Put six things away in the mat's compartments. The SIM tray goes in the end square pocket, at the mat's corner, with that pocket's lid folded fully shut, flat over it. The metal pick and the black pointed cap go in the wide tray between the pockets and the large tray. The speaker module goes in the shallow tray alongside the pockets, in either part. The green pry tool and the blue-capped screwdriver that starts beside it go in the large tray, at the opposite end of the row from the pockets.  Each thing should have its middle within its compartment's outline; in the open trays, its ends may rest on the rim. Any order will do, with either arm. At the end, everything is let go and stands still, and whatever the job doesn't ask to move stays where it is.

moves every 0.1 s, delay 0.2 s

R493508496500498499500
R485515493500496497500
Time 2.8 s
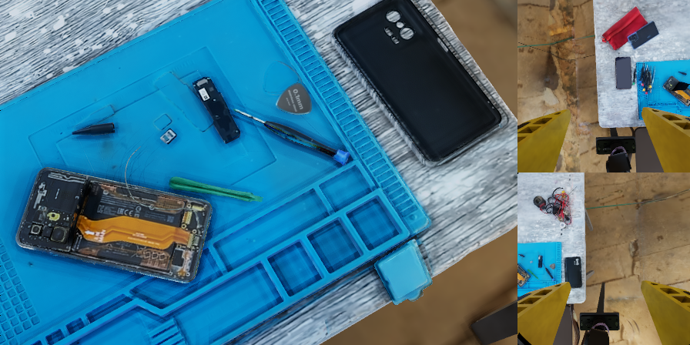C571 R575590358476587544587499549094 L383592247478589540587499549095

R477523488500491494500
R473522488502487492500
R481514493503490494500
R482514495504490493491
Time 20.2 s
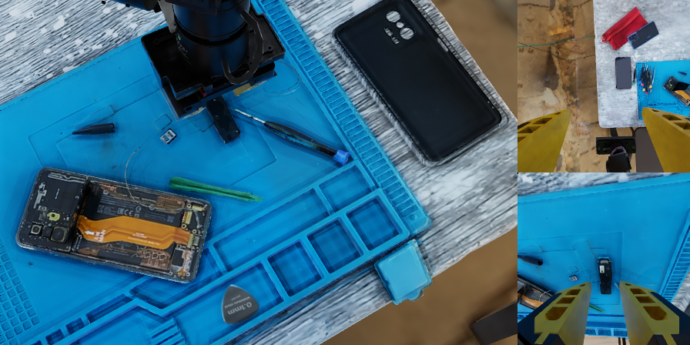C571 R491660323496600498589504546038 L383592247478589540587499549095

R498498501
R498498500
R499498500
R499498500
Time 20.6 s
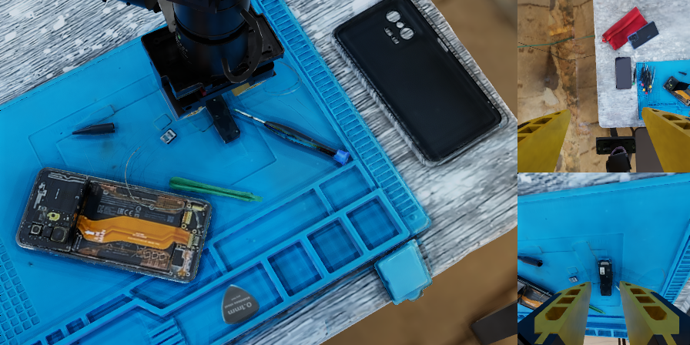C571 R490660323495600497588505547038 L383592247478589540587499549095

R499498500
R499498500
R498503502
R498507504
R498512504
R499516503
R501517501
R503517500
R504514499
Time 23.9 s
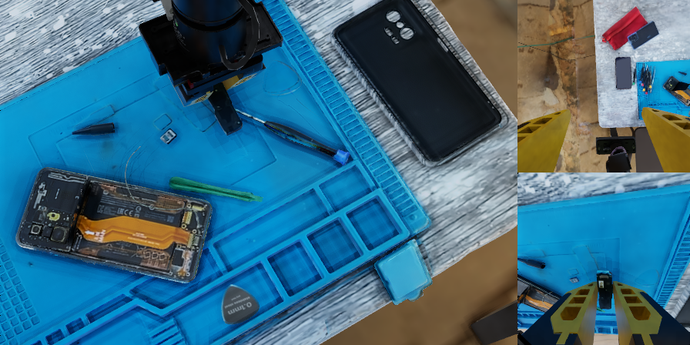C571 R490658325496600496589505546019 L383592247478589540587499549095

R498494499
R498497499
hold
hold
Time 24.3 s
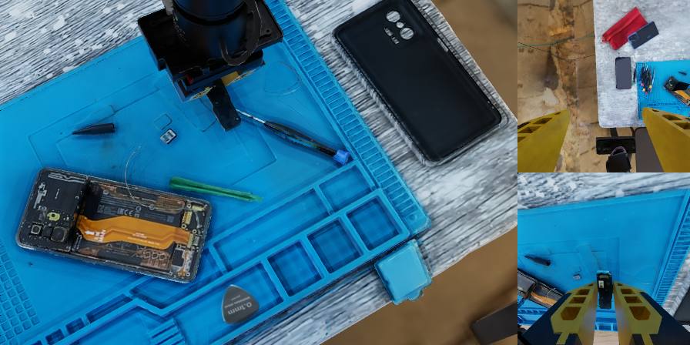C571 R490656325495600497589506546019 L383592247478589540587499549095

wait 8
R501498499500496500500
R501494498500493500500
R502491495500485499500
R503488492500479499500
R506489488500474498500
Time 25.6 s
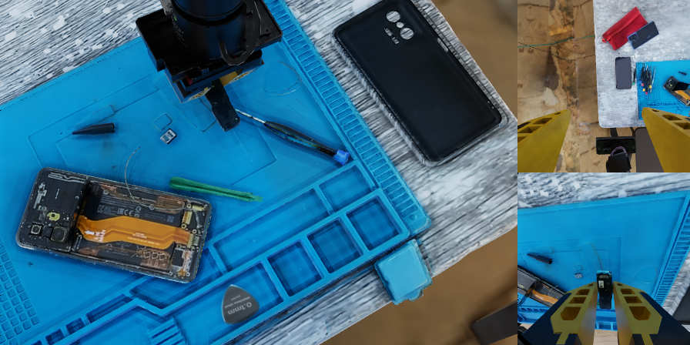C571 R490655324494600497587507549019 L383592247478589540587499549095

R509492485500472497500
R511492483500471497500
R511490482500471498500
R511489481499471499500
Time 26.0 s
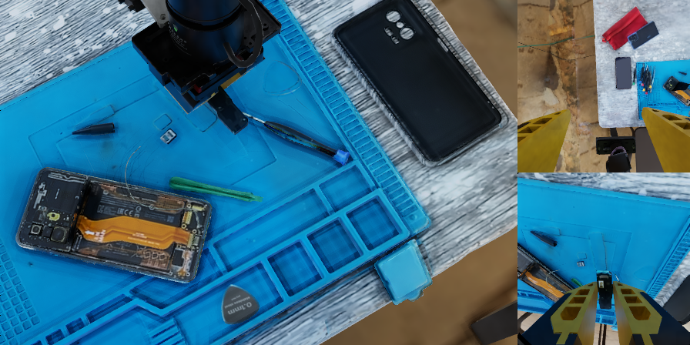C571 R490653321497600496573505569019 L383592247478589540587499549095

R513492479499471499500
R516497477498471498500
R517500476498471497500
R516501476498471497500
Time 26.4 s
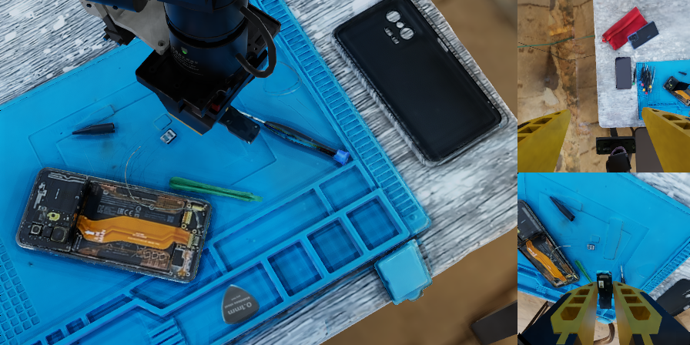C571 R492649315497600495552506585019 L383592247478589540587499549095

R515502475498471498500
R516503475498471498500
R515503475497471498500
R513504477497471499500
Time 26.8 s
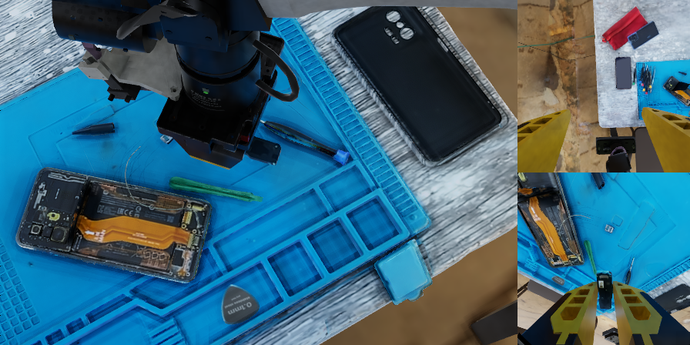C571 R495649307500600494527506596019 L383592247478589540587499549095

R512505478497471500500
R512507479497471500500
R510507480496471500500
R509509482496472501500
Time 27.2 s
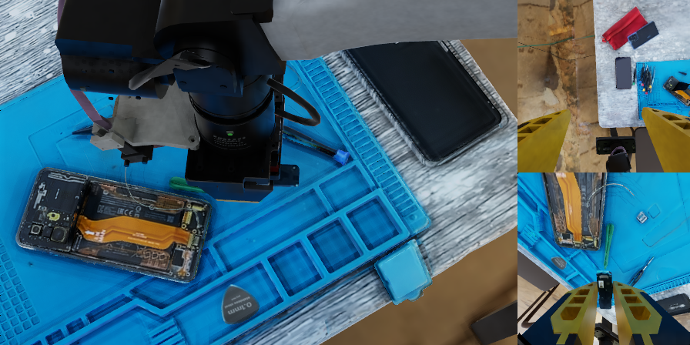C571 R498650300503600492500508600019 L383592247478589540587499549095

R509510483496472501500
R509512485496472501500
R507512487496471501500
R505515490496475501500
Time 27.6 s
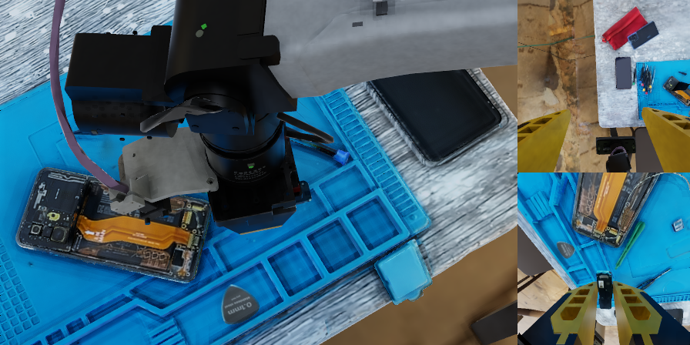C571 R500653295505599491474510596019 L383592247478589540587499549095

R505516493496480500500
R505518494496485500500
R505518496497490499500
R505519496497493498500
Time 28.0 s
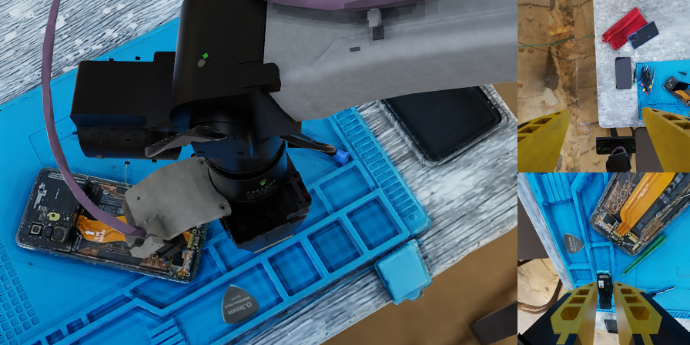C571 R500656293505599490455511589019 L383592247478589540587499549095

R505518496498496498500
R506520496498497498500
R507522497498498497500
R506519497498498497500
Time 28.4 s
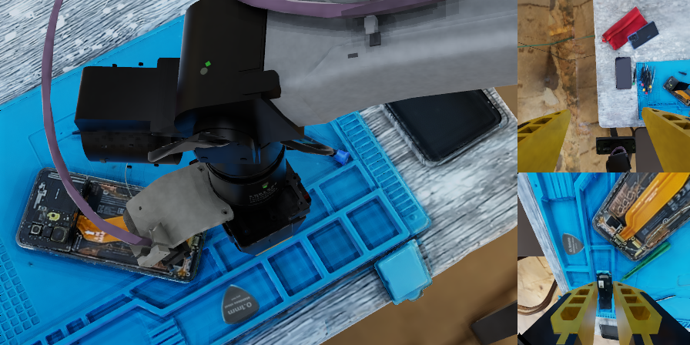C571 R500658293504599490452511587019 L383592247478589540587499549095

R505515497498498497500
R506515497498498496500
R508514497498498496500
R508514497498498495500
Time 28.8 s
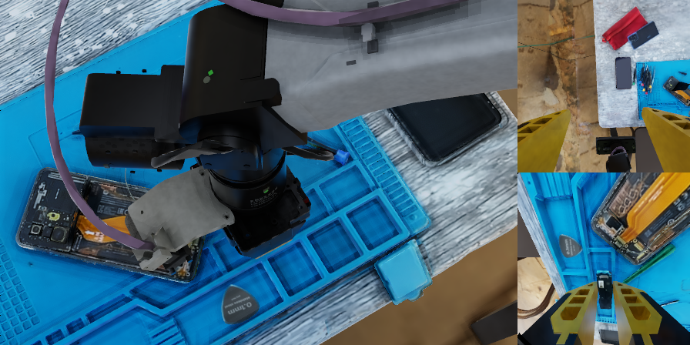C571 R500659293503599490452510587019 L383592247478589540587499549095

R508515497498498495514
R508513498498498496506
R507512498498499496500
R504507499
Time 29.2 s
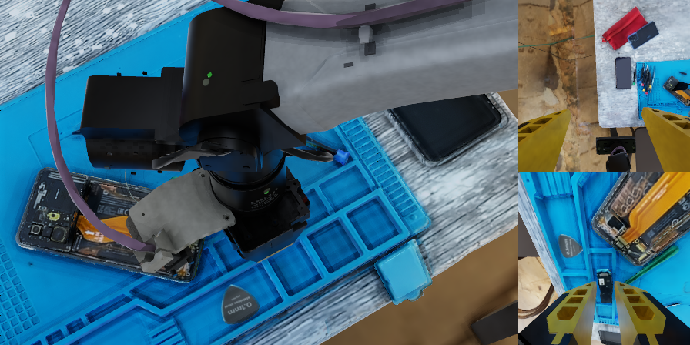C571 R501661292505599489451512586029 L383592247478589540587499549095

R500502500
hold
hold
hold
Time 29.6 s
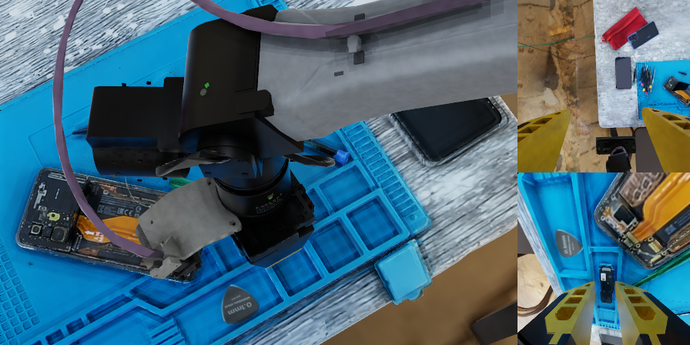C571 R502663292507599488451514586026 L383592247478589540587499549095

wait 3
R499490500
R499481500
R490466507500505504500
R481455515500510508500
R473458521499512510500
R469465527499513510500
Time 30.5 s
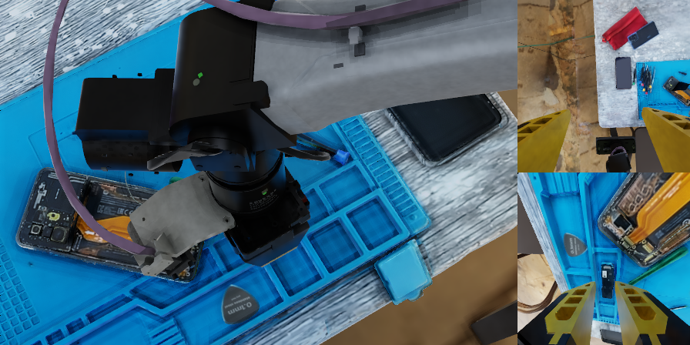C571 R498657292504599486452514586026 L383592247478589540587499549095

R471474526499512508500
R471487525499512506500
R470495524498511504500
R470496523498511505500
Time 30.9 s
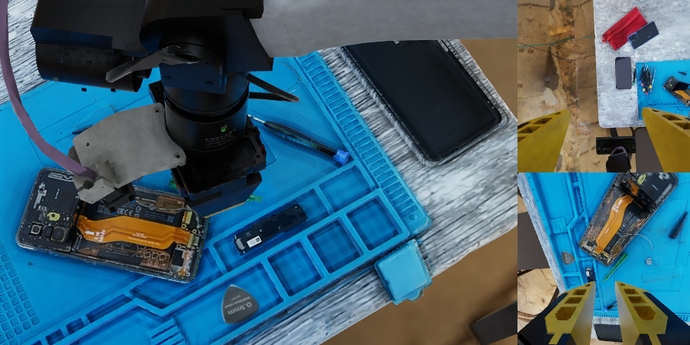C571 R487647300490598485461511591025 L383592247478589540587499549095

R468498526498511506500
R468499526498512507500
R469501525498511507500
R473506522497511507500
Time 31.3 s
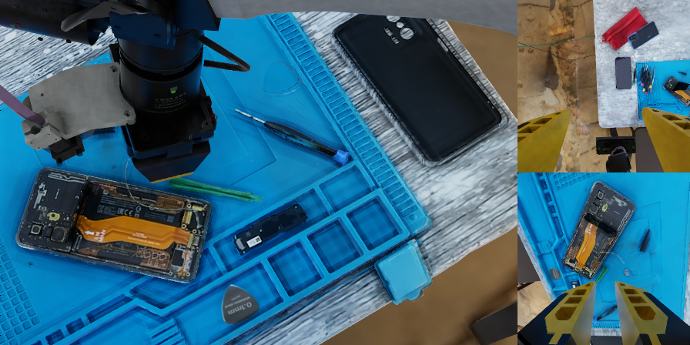C571 R476648307483597483469511594025 L383592247478589540587499549095

R477509518497510507500
R480509515497510507500
R478505514498509508500
R479503513499508508500
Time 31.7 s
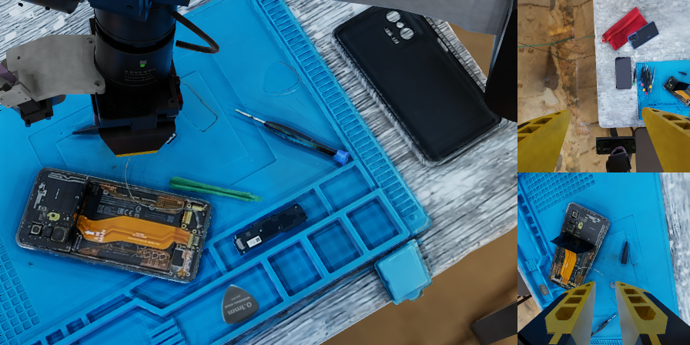C571 R471653313479596481477514596025 L383592247478589540587499549095

R482501511500506507500
R484500509501505506500
R486499508501504506500
R486500508501504506500
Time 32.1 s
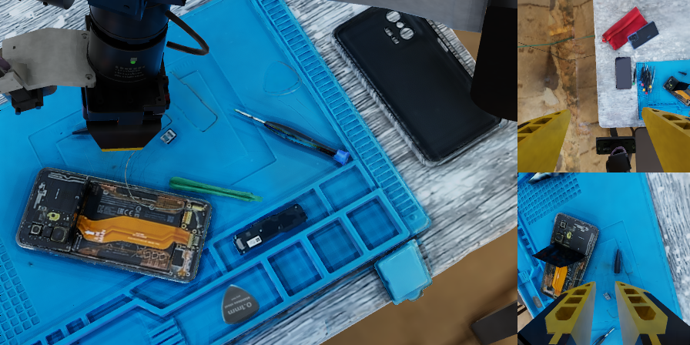C571 R468656314475595480481516597025 L383592247478589540587499549095

R487501508501504506500
R489504509501504505500
R491506509501504504500
R493505508501504503500
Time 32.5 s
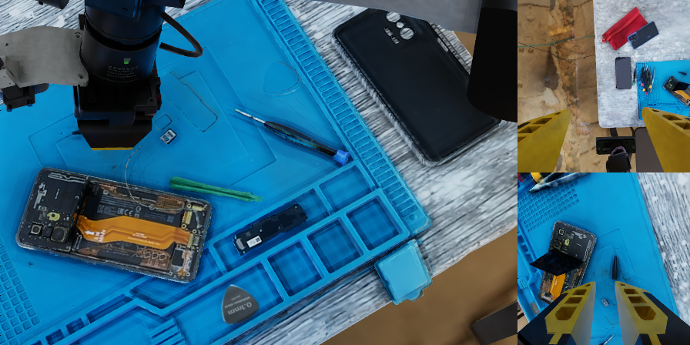C571 R465657315472594480482515597025 L383592247478589540587499549095

R494503507501504503500
R495501506501503502500
R496500506501503502500
R496499506501503502500
